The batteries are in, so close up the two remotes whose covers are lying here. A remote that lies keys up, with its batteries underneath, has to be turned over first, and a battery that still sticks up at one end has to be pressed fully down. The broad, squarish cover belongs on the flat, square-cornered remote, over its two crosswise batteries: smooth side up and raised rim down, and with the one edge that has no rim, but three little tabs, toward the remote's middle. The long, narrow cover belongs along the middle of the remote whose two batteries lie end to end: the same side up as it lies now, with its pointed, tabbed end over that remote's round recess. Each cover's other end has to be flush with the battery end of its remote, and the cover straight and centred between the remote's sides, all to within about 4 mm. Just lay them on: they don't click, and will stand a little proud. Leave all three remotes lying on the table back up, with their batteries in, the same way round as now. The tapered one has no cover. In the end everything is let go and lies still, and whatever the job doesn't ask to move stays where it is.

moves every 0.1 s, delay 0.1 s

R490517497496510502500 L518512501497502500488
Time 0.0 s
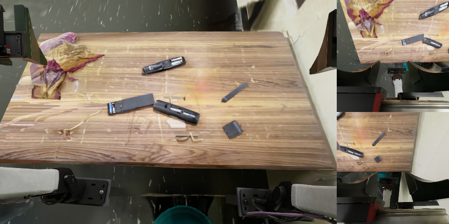C565 R587582312499590543600504495087 L416580324507588547600496492087

R480535495492519505500 L536524501495504501488
R469554491488531508500 L555536501492506501477
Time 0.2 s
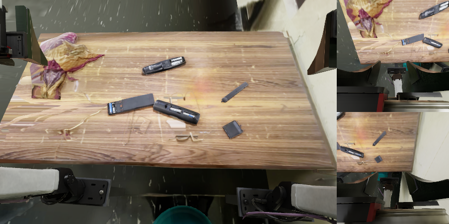C565 R585586312498592540600505493087 L418582325508589545599497490079

R465558491488541508500 L562538501493505501484
R464559492489547508494 L563535503495503502474
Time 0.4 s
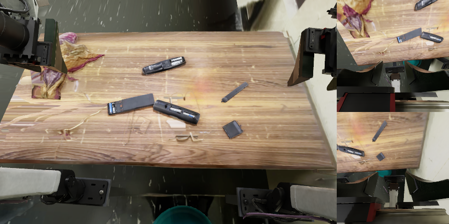C565 R579597309498596529598508481087 L429589323511592538598496482065

R464559494490551507494 L562537505494501502483
R464561495490553507494 L562540507493500502475
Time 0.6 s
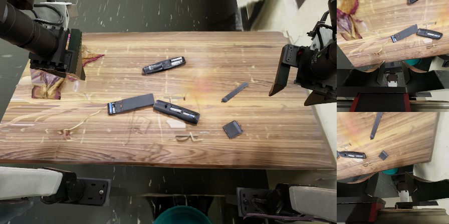C565 R573607306500598520592508461083 L440595322512593534597496477049

R463561496489553507500 L563546507491500502484
R462564497489551507500 L563546506491501502475
